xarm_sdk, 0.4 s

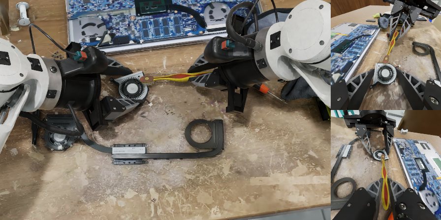R 478 -97 34, 28 59 -75, 96 -20 20, 12. L 488 15 10, 13 -75 -65, -98 -17 0, 53. Camera 106 19 790, 39 -7 -92, -17 -99 0
right.set_servo_cartesian([478.4, -97.1, 33.9, 165.2, -38.7, 87.6])
right.set_gripper_position(127)
left.set_servo_cartesian([487.6, 15.0, 9.6, -179.9, -49.5, -80.0])
left.set_gripper_position(543)

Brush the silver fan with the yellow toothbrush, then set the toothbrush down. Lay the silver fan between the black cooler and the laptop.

right.set_servo_cartesian([478.7, -95.1, 35.0, 164.8, -39.1, 88.0])
right.set_gripper_position(0)
left.set_gripper_position(376)
